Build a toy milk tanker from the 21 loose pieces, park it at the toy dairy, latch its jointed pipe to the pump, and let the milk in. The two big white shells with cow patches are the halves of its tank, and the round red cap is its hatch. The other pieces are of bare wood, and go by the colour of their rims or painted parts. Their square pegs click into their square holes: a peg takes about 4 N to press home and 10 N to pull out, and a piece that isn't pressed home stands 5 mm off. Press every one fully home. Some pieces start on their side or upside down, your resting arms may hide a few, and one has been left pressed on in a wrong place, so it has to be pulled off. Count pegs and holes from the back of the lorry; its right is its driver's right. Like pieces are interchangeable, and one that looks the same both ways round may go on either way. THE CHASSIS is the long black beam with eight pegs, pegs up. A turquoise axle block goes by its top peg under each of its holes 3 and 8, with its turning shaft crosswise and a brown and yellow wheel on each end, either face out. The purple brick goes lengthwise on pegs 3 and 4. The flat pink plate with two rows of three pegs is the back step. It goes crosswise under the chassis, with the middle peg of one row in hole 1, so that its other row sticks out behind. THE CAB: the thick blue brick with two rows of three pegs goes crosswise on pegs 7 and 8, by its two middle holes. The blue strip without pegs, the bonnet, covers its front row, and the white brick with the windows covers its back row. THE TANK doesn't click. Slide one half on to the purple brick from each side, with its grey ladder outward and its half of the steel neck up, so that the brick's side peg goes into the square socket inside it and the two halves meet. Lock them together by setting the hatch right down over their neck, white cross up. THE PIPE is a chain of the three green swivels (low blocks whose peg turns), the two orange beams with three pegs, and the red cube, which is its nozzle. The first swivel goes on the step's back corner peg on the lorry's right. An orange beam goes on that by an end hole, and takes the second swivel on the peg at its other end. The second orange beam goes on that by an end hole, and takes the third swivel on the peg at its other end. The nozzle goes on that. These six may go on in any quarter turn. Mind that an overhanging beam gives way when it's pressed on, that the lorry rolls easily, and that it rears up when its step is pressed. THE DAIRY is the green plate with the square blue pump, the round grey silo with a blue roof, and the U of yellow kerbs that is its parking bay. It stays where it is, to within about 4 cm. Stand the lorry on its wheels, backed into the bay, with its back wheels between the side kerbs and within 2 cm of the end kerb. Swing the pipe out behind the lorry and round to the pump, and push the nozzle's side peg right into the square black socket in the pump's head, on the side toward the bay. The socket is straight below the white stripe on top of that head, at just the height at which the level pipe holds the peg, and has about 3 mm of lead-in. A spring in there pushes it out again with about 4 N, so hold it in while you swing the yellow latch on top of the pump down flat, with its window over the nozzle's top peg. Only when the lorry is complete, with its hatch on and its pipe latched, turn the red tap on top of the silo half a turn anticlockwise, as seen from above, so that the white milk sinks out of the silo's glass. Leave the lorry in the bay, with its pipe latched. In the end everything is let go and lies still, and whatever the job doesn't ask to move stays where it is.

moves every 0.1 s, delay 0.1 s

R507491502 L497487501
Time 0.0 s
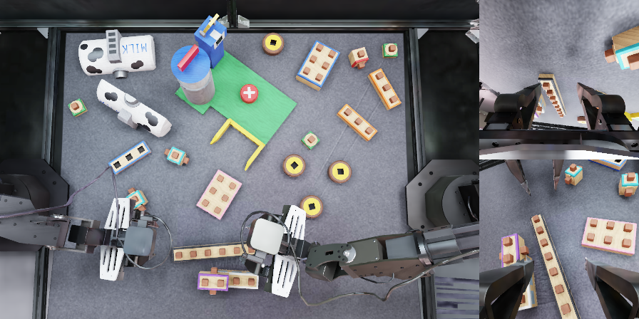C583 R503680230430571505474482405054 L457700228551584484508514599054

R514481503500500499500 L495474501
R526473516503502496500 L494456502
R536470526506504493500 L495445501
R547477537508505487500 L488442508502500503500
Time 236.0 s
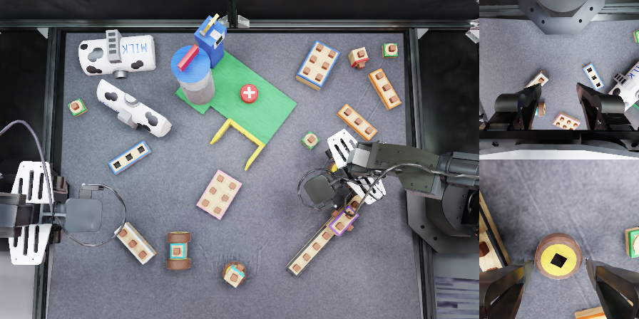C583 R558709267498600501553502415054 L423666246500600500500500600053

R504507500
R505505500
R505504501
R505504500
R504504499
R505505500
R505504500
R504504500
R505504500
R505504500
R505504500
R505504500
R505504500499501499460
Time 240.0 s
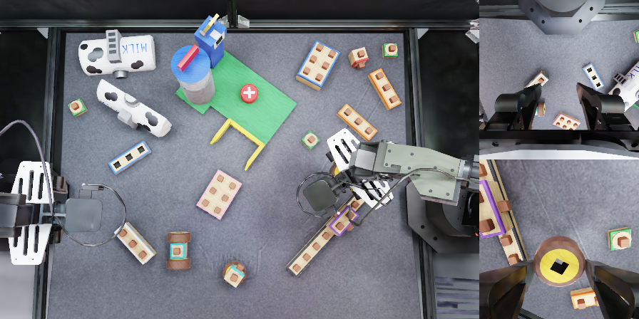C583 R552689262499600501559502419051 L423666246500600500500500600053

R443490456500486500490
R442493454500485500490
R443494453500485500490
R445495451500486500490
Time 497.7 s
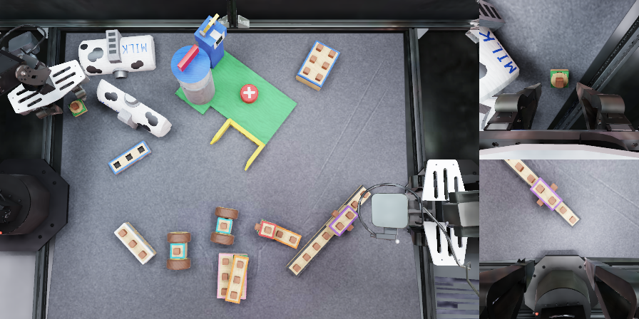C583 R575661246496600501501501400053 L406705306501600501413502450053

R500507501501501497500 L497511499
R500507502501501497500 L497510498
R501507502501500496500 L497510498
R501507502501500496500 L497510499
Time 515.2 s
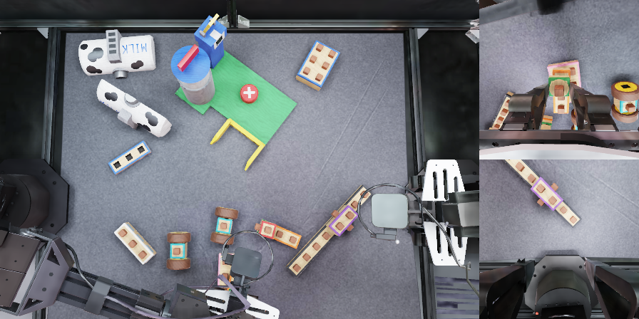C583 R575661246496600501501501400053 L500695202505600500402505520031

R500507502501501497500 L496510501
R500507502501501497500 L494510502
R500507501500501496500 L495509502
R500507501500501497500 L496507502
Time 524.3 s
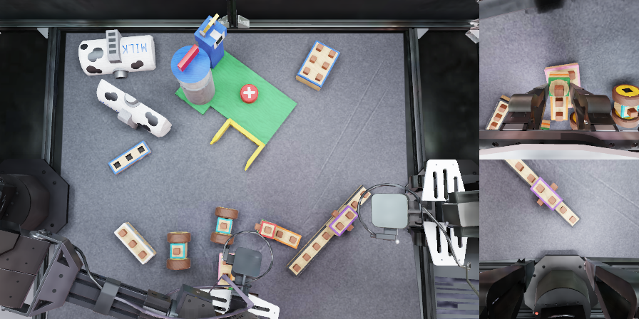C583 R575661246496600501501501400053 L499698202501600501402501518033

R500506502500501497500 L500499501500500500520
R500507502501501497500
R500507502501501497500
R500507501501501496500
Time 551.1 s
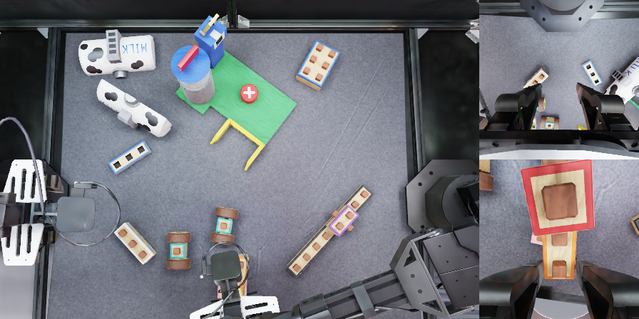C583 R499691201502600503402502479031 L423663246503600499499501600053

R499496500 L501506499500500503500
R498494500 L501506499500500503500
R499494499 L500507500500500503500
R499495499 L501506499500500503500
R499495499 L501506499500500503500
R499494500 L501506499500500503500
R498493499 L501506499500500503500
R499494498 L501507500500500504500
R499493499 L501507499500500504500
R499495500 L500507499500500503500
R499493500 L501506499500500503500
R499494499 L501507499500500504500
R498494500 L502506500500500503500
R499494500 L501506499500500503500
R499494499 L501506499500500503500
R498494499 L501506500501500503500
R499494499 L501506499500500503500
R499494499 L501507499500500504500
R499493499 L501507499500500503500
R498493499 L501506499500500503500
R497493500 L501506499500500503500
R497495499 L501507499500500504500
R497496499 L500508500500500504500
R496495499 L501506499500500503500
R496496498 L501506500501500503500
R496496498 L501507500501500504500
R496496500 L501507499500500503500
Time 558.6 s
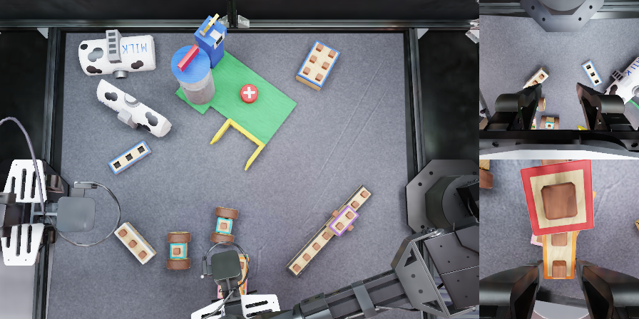C583 R499692200500600503403501477031 L423663246503600499499501600053

R501503500 L501507499500500504500
R500502499 L501506499500500503500
R500503501 L501506499500500503500
R500503501 L501506499500500503500
R499503500 L500508499500500504500
L501507500500500504500
R500504500 L501506499500500503500
R500503500 L501507500500500504500
R500503500 L501506499500500503500
R500503501 L500507499500500504500
R500503500 L501507499500501504500
R501504500 L501507499500500504500
R500503501 L501506500500500503500
R501503500 L501506500501500503500
R500503500 L501506500501500503500
R500503501 L501507499500500503500
R500504500 L501506499500501503500
R500502500 L501507498500500503500
R500502501 L501506499500500504500
R500504500 L501507499500500503500
R499502501 L501506499500500503500
R499502501 L500507499500500504500
R500502500 L501506498500501503500
R500503499 L500506499500500503500
R500503501 L501506499500500503500
R500502500 L501507499500500503500
R500503501 L501506499500500503500
R499498500 L501507499500500504500
R499492499 L501507499500500504500
R498487499 L502506499500500503500
R496484498 L501506499500500503500
R495483498 L500506499500500503500
R495483497 L500506499500500503500
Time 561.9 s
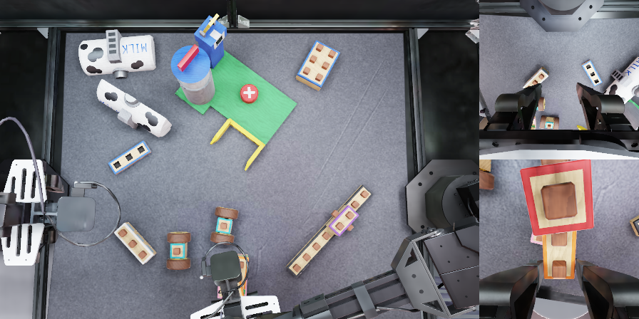C583 R499688201502600503403502478031 L423663246503600499499501600053

R496490497 L500507499500500504500
R497497498 L501507500500500504500
R497500498 L501507499500500504500
R497503498 L500506500500500503500
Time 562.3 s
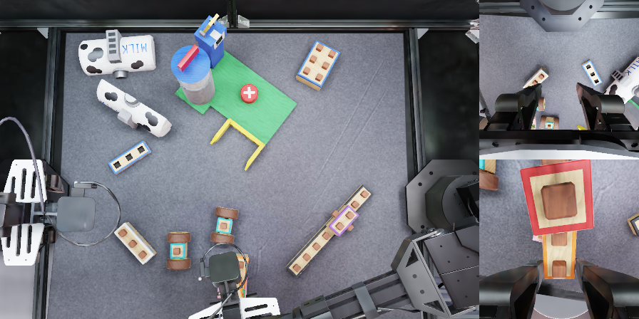C583 R499687201501600503403502478031 L423663246503600499499501600053

R497503498 L500506499500500504500
R499503499 L500507499500500504500
R500503499 L501507499500500504500
R500502499 L501506499500500503500
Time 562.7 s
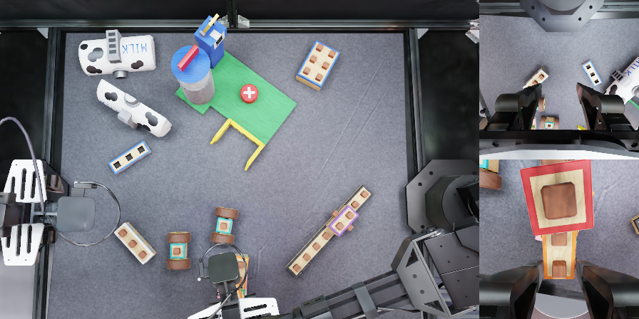C583 R498687200500600503403501478031 L423663246503600499499501600053

R500503500 L500506500500500503500
R500503499 L501506499500500503500
R500502499 L501506499500500503500
L501506499500501503500
R500502498 L501506499500500503500
R500502499 L501508499500500504500
R500501498 L501506499500500503500
L501506500500500503500
R500502500 L501507499500500504500
R500503500500495499490 L501507500500500504500
R502505502501489498490 L501506499500500503500
R502505500501490498490 L501506498500500503500
R502508501500493498490 L501506499500500503500
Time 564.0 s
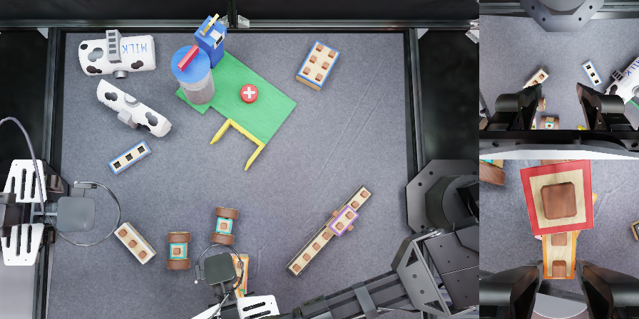C583 R498687200500600503405501468031 L423663246503600499499501600053

R502507501500496498490 L501507499500500504500
R502506500 L501506499500500503500
R501504499 L501506499500500503500
R501504500 L501506500500500503500
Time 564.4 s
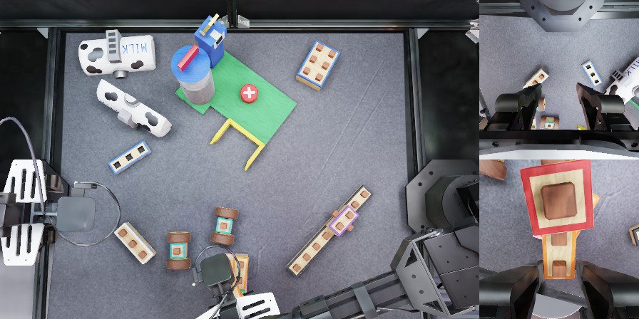C583 R499688200501600503407502464031 L423663246503600499499501600053

R500504501 L501507499500500504500
R500502500 L501507500500500504500
R501503499 L501506499500500503500
R501503501 L501506499500500503500
R501502500 L502506499500501503500
R501503500 L501507500501500504500
R501503500 L501506499500500503500
R500503500 L501506499500500503500
L501506499500500503500
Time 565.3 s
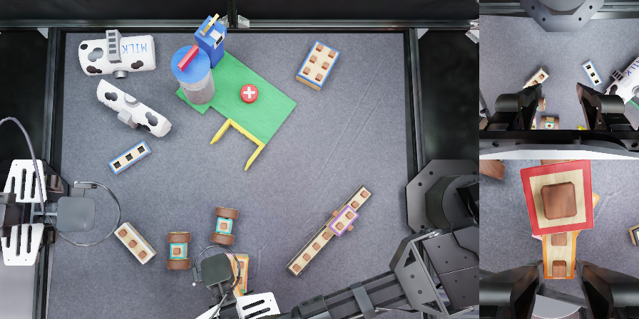C583 R499688200502600503407503464031 L423663246503600499499501600053

L501506499500500503500
L501507500500500504500
L501506499500500503500
L501506500501500503500
L501506499500500503500
R500501500 L501507499500500504500
R500504501 L501507499500500503500
R499503501 L501506500500500503500
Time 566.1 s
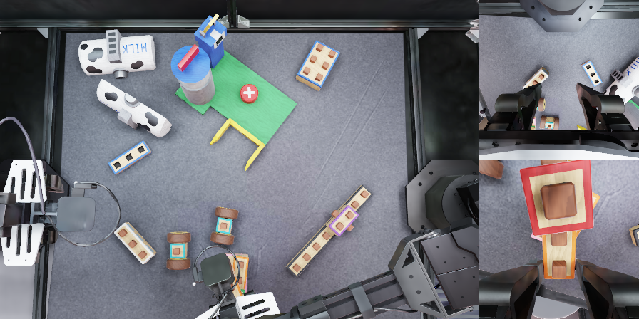C583 R499689200502600503407503464031 L423663246503600499499501600053

R500502501 L501506499500500503500
L501506499500500503500
L501507499500500504500
L502506499500500503500
L500507499500500504500
L501507499500500504500
L501506499500500503500
L500506500500500503500
L501506500500501503500
L501506499500500503500
L501506499500500503500
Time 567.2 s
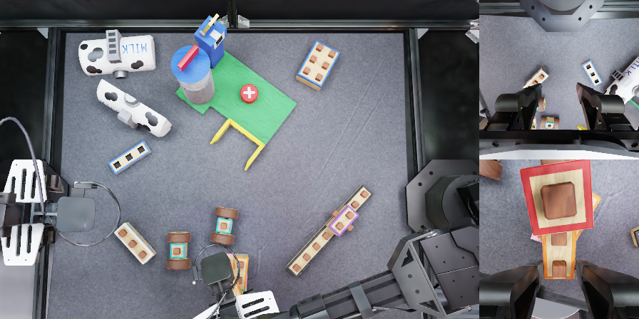C583 R499690200502600503407503464031 L423663246503600499499501600053

L501507499500500504500
L501506499500500503500
L501507500501500504500
R500500500 L501506499500500503500
R500501500 L501506499500500503500
R500503500 L501506499500500503500
R500504500 L501506499500500503500
R501504499 L501507499500500504500
R500504500 L501507500500500504500
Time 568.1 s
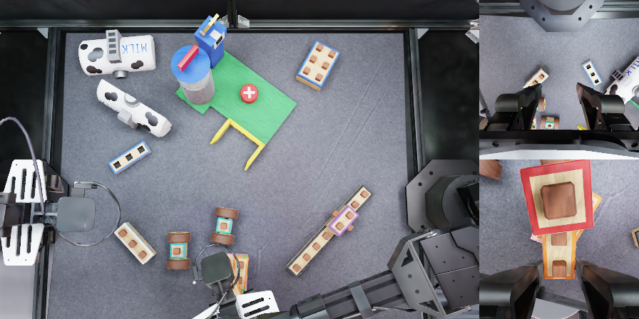C583 R499691200502600503407503464031 L423663246503600499499501600053

R501504500 L501506499500500503500
R502504500 L500506500500500504500
R502504501 L500506500500500503500
R501502502 L501506499500500503500
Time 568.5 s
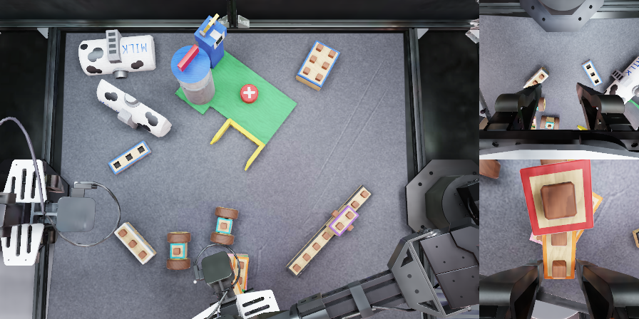C583 R499692200502600503407503464031 L423663246503600499499501600053

L502506499500500503500
L501507499500500504500
R501502501 L501506499500500503500
L500506500500500503500
L501506500500500503500
L501507500500500504500
L501507499500500504500
L501506499
L501506499500500503500
L501506499500500503500
L501506499500500503500
R500496500 L501506499500500503500
R500491499 L501506499500500503500
R499487500 L501507500500500504500
R497484498 L501507500500500504500
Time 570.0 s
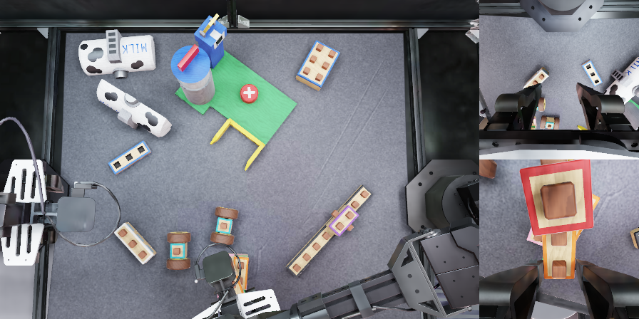C583 R500692201504600504407505464031 L423663246503600499499501600053

R495481497 L500506500500500503500
R495480496 L501506499
R495487496 L501506500501500503500
R494492496 L501506500501500504500
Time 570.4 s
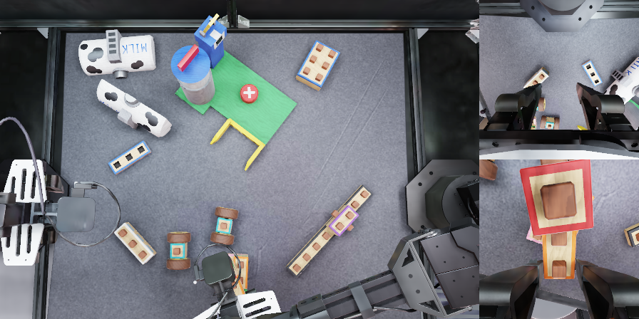C583 R500689201504600504407506464031 L423663246503600499499501600053

R494495496499500503490 L501507499500500504500
R494497496499500503490 L501506499500500503500
R496497496 L501506499500500503500
R497497496 L501506499
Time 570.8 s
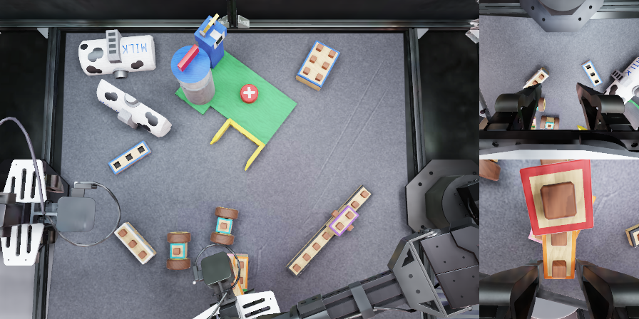C583 R499689201503600504407504464031 L423663246503600499499501600053

R498497496 L502506499500500503500
R498497497 L501506499500500503500
R498497496 L501507499500500504500
R498497497 L501507499500500504500
R498497497 L501506499
R498496496 L501506499500500503500
R498497497 L501506499500500503500
R497497498 L501506499500500503500
R498497497 L501506499500500503500
R498497497 L502506499500500503500
R498497496 L501507499500500504500
R499497497 L501506499500500503500
R501499496 L501506499500500503500
R502500496 L501506499
R502498497 L501506499500500503500
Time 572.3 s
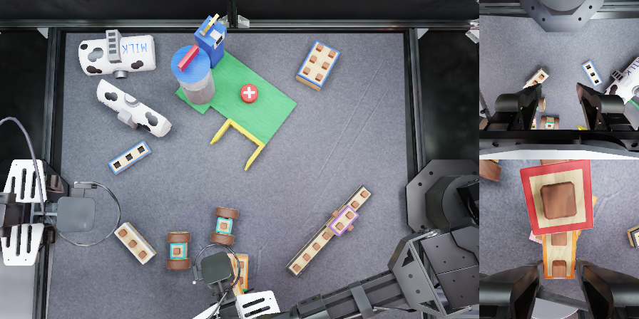C583 R500690201503600504407505464031 L423663246503600499499501600053

R501495496 L502506500500500503500
R500494496 L501506499500500503500
R498492496 L501506499500500503500
R498491495 L501506499500500503500
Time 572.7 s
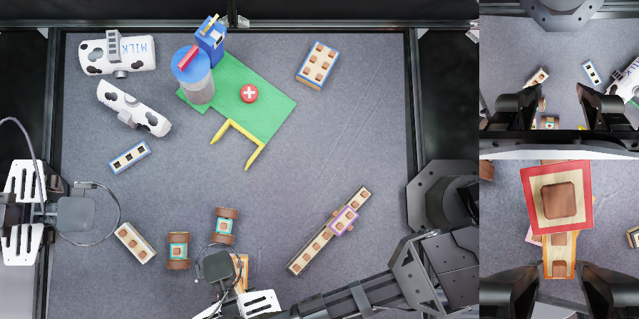C583 R500691201504600504407505465031 L423663246503600499499501600053

R499492495 L501506499500500503500
R499492495 L501506499500500503500
R498492495 L501506499500500503500
R499492495 L501507499500500504500
R499492494 L501506500500500503500
R498491494 L501506500500500503500
R499491495 L501506499500500503500
R499492495 L501507499500500503500
R498492496 L501506499500500503500
R498491495 L501506499500500503500
R498491495 L501507499500500504500
R499492495 L501506499500500503500
R498491494 L501506499500500503500
R499492495 L501506500500500503500
R498491495 L501507499500500504500
R498491495 L501507499500500504500
R499492495 L501506499500500503500
R499492494 L500507499500500504500
R498491495 L501507500500500504500
R498491496 L501506499
R499493495 L500506500500500503500
R499492494 L501506499500500503500
R498491496 L501507500500500504500
R498491495 L501506500501500503500
R499492494 L501506499500500503500
R499492495 L501505499
R498491495 L501506499500500503500
R499491495 L501506500501500503500
R499491495 L501506499500500503500
R498491495 L501506499500500503500
R499491495 L501506499500500504500
R498491495 L501506499500500503500
R498491495 L501506499500500503500
R498491496 L501506499500500503500
R499492495 L501507499500500504500
R499491493498499504490 L501506500500500503500
R499489493497497506490 L501506499500500503500
R499490494498498505490 L501507499500500504500
R499491493498498504490 L502506499500500503500
R499492493499498503490 L501506499500500503500
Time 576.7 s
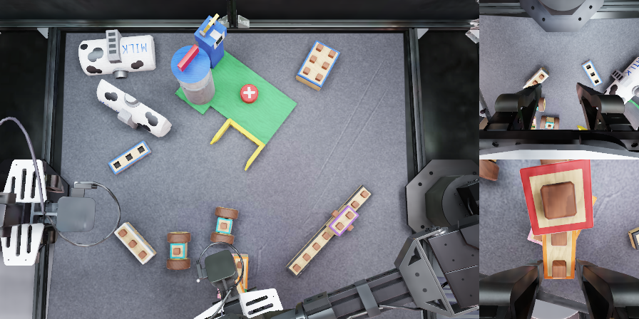C583 R500690201501600503407502464031 L423663246503600499499501600053

R500491493499498502490 L500507500500500504500
R500493494 L501506499500500503500
R500492494 L501506499500500503500
R499491494499499502490 L501506499500500503500
R499492495 L501507499500500504500
R500492493 L501507500500500503500
R499491494 L501506499500500503500
R499492493 L501507500500500504500
R500492494 L502506499500500503500
R499492494 L501506499500500503500
R499492493499499502490 L501506499500500503500
R500493493499499502490 L501506499500500503500
R502495493 L501506499500500503500
R502495494 L500507499500500504500
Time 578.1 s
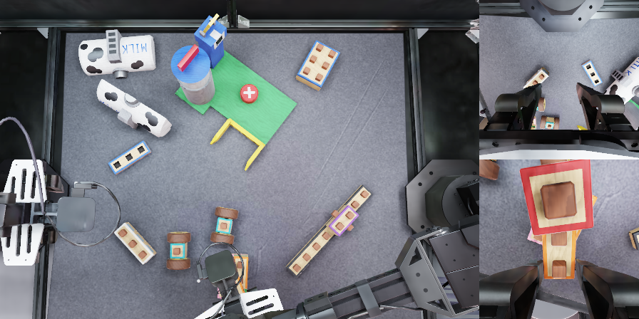C583 R500691201501600503407502464031 L423663246503600499499501600053

R501495493499499502490 L501507500500500504500
R500495493499499502490 L502506499500500503500
R500495494499499502490 L500506500500500503500
R501495494498499502490 L501506499500500503500
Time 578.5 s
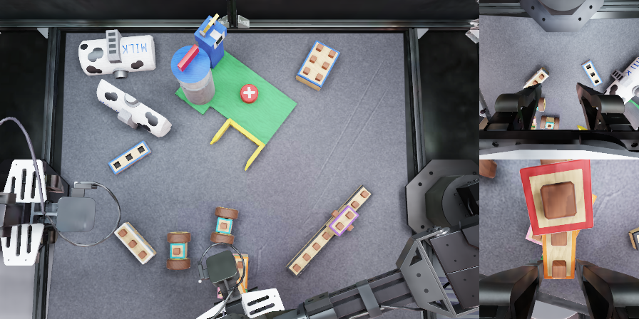C583 R501691201500600503407501463031 L423663246503600499499501600053

R501494494 L501506499500500503500
R500495495 L501506499500500503500
R500495495 L501507500500500504500
R500494495 L501506500500500503500
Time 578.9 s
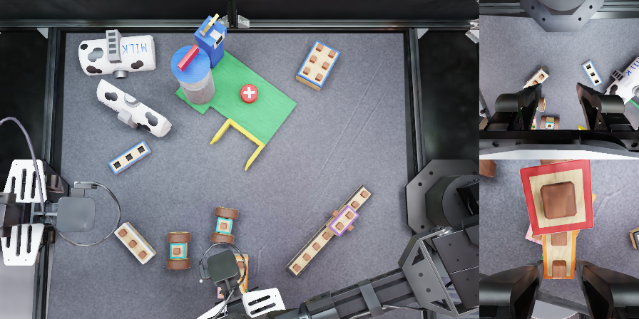C583 R501691201500600502407501463031 L423663246503600499499501600053

R500494495 L501505499
R500495495 L502506499500500503500
R500495494 L501507499500500504500
R499495495 L501506499500500503500
R500494495 L501506499500500503500
R500495494 L501507499500500504500
R500494494 L501507499500500504500
R500495494 L501506499500500503500
R500495494 L501506499500500503500
R500495495 L501506500501500503500
R500495494 L501507500500500504500
R500495495 L500506499500500503500
R501495494 L501506499500500503500
R499495495 L500507499500500504500
R499495495 L501506499500500503500
R499495494 L501506500500500503500
R499496493 L501507499500500504500
R499497494 L501506499500500503500
R498495493 L501506500501500503500
R497496492 L501507500500500504500
R497496492 L501507499500500503500
R497495493 L501506499500500503500
R498496492 L501506499500500503500
R498496492 L501506499500500503500
R498496492 L501506499500500503500
R497496493 L501507499500500504500
R497497493 L501507499500500504500
R498497493 L501506499500500503500
R497496492 L501506499500500503500
R497496493 L501505499
R497496492 L501506499500500503500
R498497492 L501507500500500504500
R497496493 L500507499500500504500
R498498494 L501506499500500503500
R500499495 L501506499500500503500
R500500498 L501506500500500503500
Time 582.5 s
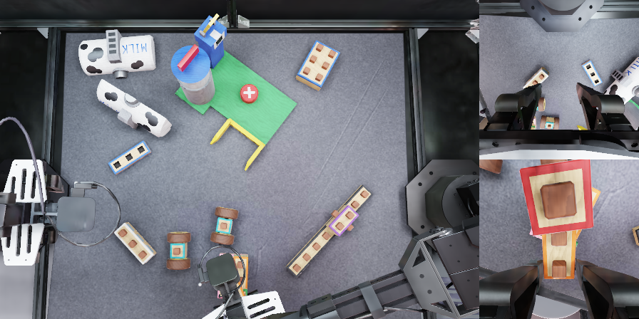C583 R500690199498600501407499463031 L423663246503600499499501600053

L501507500500500504500
L501507500501500504500
R501501500 L501506499500500503500
R501502502 L501506499500500503500
R501503503 L501506499500500503500
R502504504 L501506499500500503500
R503505504 L501507499500500504500
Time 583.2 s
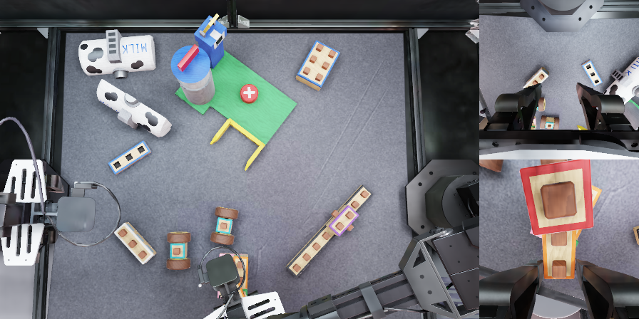C583 R501691199498600501407499463031 L423663246503600499499501600053

R502505504 L501507499500500504500
R502506505 L501506500500500503500
R503505505 L500506500500500503500
R503504505 L500506500500500503500
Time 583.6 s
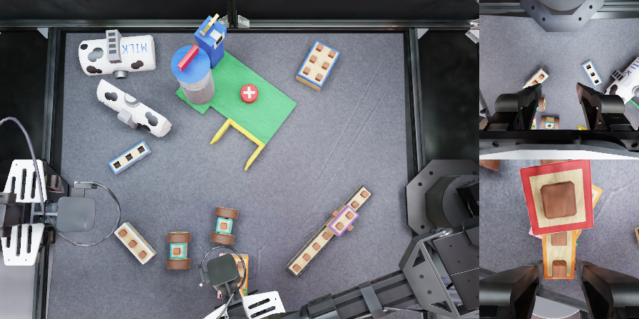C583 R501692199498600501407499463031 L423663246503600499499501600053

R502502505 L501506499500500504500
R503502504 L501507499500500504500
R503502505 L501507500501500504500
R502501505 L501506499500500503500
R503502505 L501506499500500503500
R503502505 L501506500501500503500
R502502505 L501506499500500504500
R502502504 L500507499500500504500
R503502505 L501506499
R503502504 L501506499500500503500
R503503505 L501506499500500503500
R502502505 L501506499500500503500
R502502505 L501506499500500503500
R501497504 L501506499500500503500
R502493504 L501507499500501504500
R501490503 L501507500500500503500
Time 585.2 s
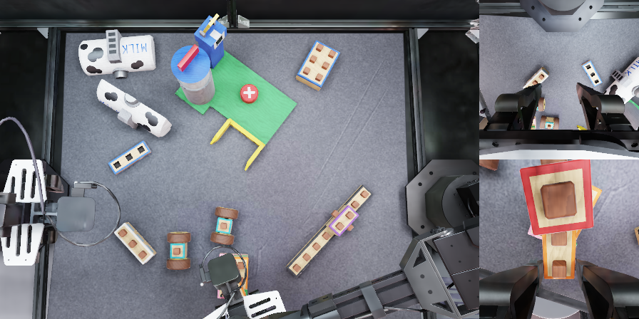C583 R501692199499600501407499463031 L423663246503600499499501600053

R499486502 L501506500500500503500
R498484502 L501506499500500503500
R498484501 L501506499500500503500
R497489502 L501506499500500503500
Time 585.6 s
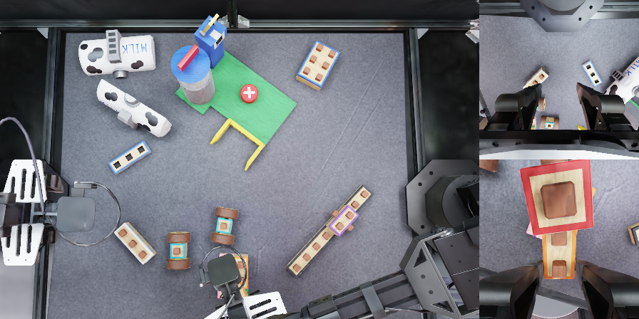C583 R502689199500600502407501463031 L423663246503600499499501600053

R497493502 L501507500500500504500
R498497503 L501507500501500504500
R498499504 L501506499500500503500
R498498504 L501506499500500503500
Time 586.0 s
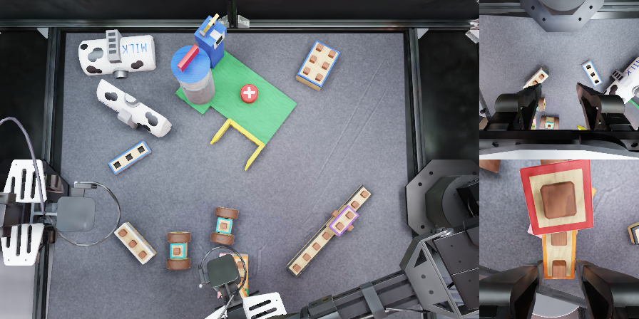C583 R501689199499600502407500463031 L423663246503600499499501600053

R500498503 L501506499500500503500
R500498505 L501506499500501503500
R501498504 L501507499500500504500
R501498505 L501507499500500503500
R500497504 L501506499500500503500
R501498504 L501507500500500504500
R500497504 L501506499500501503500
R499497505 L501507499500500504500
R499497505 L501506499500500503500
R501498504 L501506499500500503500
R500497504 L501506499500500503500
R500498505 L501506499500500504500
R501498505 L501507500500500504500
R500498504 L501506499500501503500
R500498505501508500490 L501506500500500503500
R500500506501515500490 L501506499500500503500
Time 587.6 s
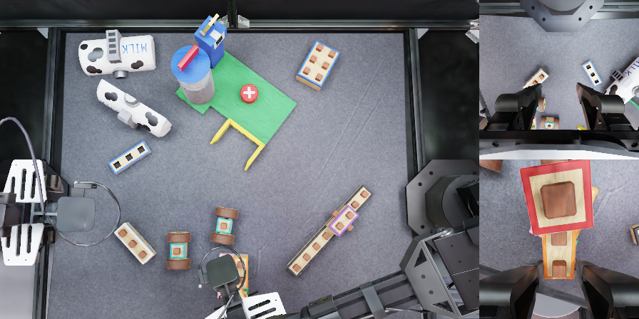C583 R501689199499600502406500465031 L423663246503600499499501600053

R500500506501519500490 L501506499500500503500
R500500505501520500490 L501506499500500503500
R500500505501520499490 L502506499500500503500
R500501504501519499490 L501506499500500503500
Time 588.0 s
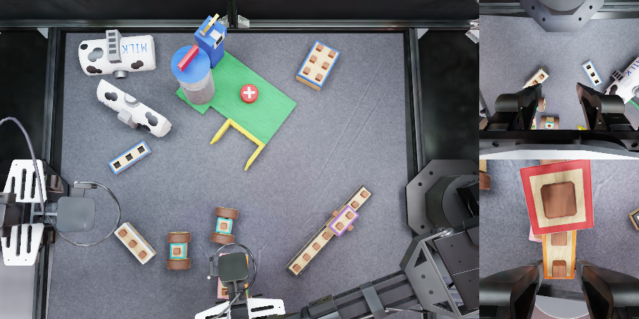C583 R501689200500600502401500485031 L423663246503600499499501600053

R500502504501512499490 L501506500500500503500
R498501503501505500490 L501507500500500504500
R498501504 L502506500500500503500
R498501503 L501506499500500503500
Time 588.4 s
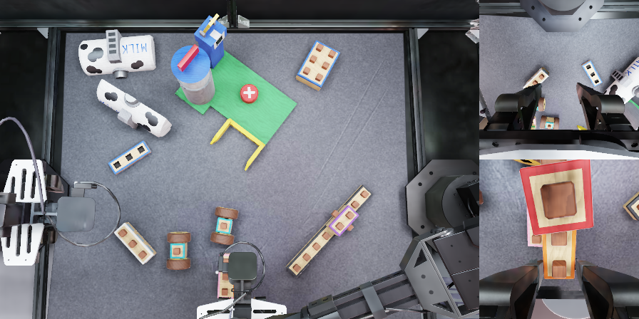C583 R501689201500600503400501498031 L423663246503600499499501600053

R498501503 L501506499500500503500
R498501503 L501506499500500504500
R498501503 L501507500500500504500
R497502502 L502506499
R498502503 L501506499500500503500
R498501502 L501506499500500503500
R499502503 L501507500500500504500
R498501502 L501507499500500504500
R498501503 L501506499500500503500
R499501502 L501506499500500503500
R498501501 L501506500500500503500
R498501502 L501507500501500504500
R498502503 L501506499500500503500
R498501503 L501506499500500503500
R498502502 L501506499500500503500
R499502503 L501506499500500503500
R499503503 L501506500500500503500
R499503502 L501506499500500503500
R499501502 L501506499500500503500
R497501503 L501506500500500503500
R498503503 L501506500500500504500
R499505502 L502506500501500503500
R499506502 L501506499500500503500
R499507502 L501506499500500503500
R500508503 L502506499500500503500
R501507503 L501506499500500503500
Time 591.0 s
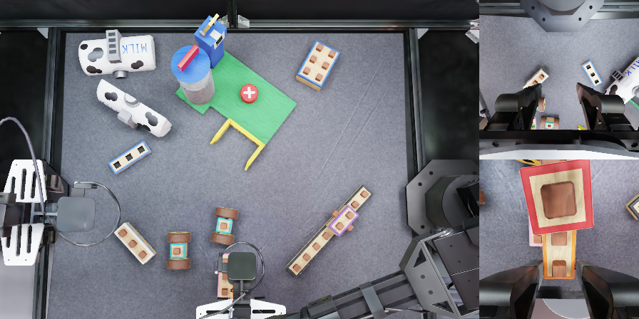C583 R501689200500600503400500498031 L423663246503600499499501600053

R501506503 L501506499500500503500
R501505504 L501506499500500503500
R501505504 L501506499500500503500
R501505504 L502506499500500503500
R501505503 L501506499500500503500
R501505504 L501506500500500503500
R501506503 L501506499500500503500
R500505504 L501506499500500503500
R501506504 L501506499500500503500
R501505504 L501506499500500503500
R501505504 L501507499500500503500
R501505503 L501506500500500503500
R501505503 L501507500500500504500
R501505503 L501506499500500503500
R502505503 L501506499500500503500
R501505504 L501507499500500504500
R501505503 L501506500500500503500
R500503503 L501506499500500503500
R501504504 L501506500501500504500
R500503503 L501506499500500503500
R500503502 L501505500
R501504503 L500507499500500504500
R501503503 L501507499500500504500
R500503502 L502506499500500503500
R500503503 L501506500501500503500
R500503503 L501506499500500503500
R500503502 L502506499500500503500
R500503503 L501507499500501504500
R501503503 L500506499500500503500
R501503502 L501505499500500503500
R501503502 L500507499500500504500
R501504503 L501506500500500503500
R501503502 L501506499500500503500
R501503503 L501506499500500503500
R501504503 L501506499500500503500
R502507502 L501506499500500503500
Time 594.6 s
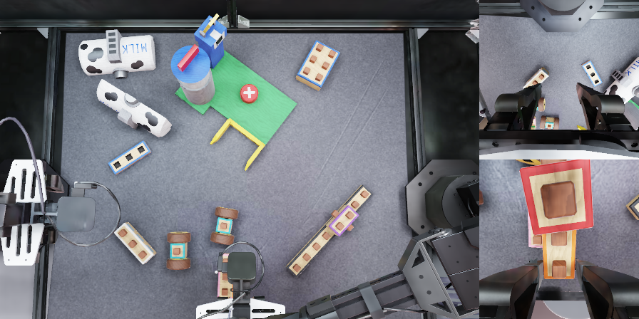C583 R501690201500600503400500498031 L423663246503600499499501600053

R501505502501501499490 L502506500500500503500
R501506504 L501506500500500503500
R501506503501501498490 L501506500500500503500
R502506502 L501507500500500504500
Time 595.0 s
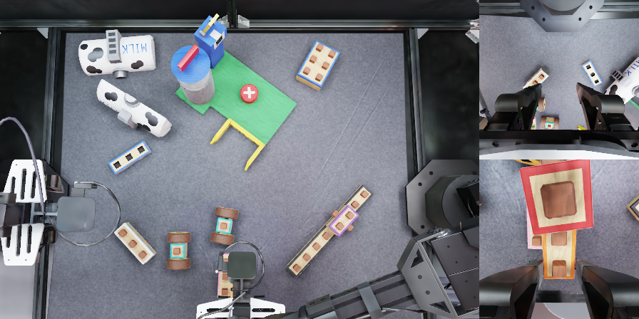C583 R501691201501600504400501498031 L423663246503600499499501600053

R501506502 L501507499500500504500
R500503502 L501506499500500503500
R500504502 L501505499
R500503502 L501506499500500503500
R500502503 L501506499500500503500
R500502502 L501506499500500503500
R500503502 L501507499500500503500
R500502502 L501507500500500504500
R500502502 L501506499500500503500
R500502502 L501507500500500504500
R499502502 L501506499500500503500
R500501502 L501506500500500503500
R500502502 L501506499500500503500
R499501503 L501506499500500503500
R500502502 L501506499500500504500
R497502503 L501506500500500504500
R496503502 L501506499500500503500
R493503502 L501506499
